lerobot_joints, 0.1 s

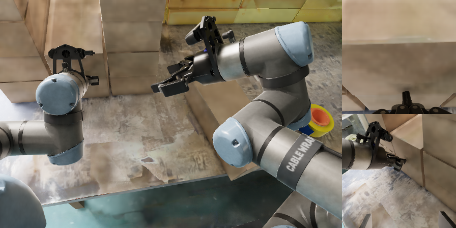R joints -65 -74 -131 -23 115 -7, 439 -123 300, 39 64 -66, 72 -66 -22, 88. L joints -99 -108 -124 8 93 -4, 606 87 137, 71 -5 -71, -8 -100 0, 0. Camera 85 7 754, 47 -24 -85, -25 -96 13
{"right_j1.pos": -65.0, "right_j2.pos": -73.6, "right_j3.pos": -131.1, "right_j4.pos": -22.5, "right_j5.pos": 114.5, "right_j6.pos": -7.2, "right_grip.pos": 100, "left_j1.pos": -99.3, "left_j2.pos": -108.5, "left_j3.pos": -124.2, "left_j4.pos": 7.6, "left_j5.pos": 93.4, "left_j6.pos": -3.6, "left_grip.pos": 0}

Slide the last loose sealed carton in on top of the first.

{"right_j1.pos": -70.7, "right_j2.pos": -72.4, "right_j3.pos": -132.4, "right_j4.pos": -26.5, "right_j5.pos": 119.0, "right_j6.pos": -13.5, "right_grip.pos": 100, "left_j1.pos": -100.6, "left_j2.pos": -104.4, "left_j3.pos": -129.9, "left_j4.pos": 9.4, "left_j5.pos": 90.0, "left_j6.pos": 0.7, "left_grip.pos": 0}
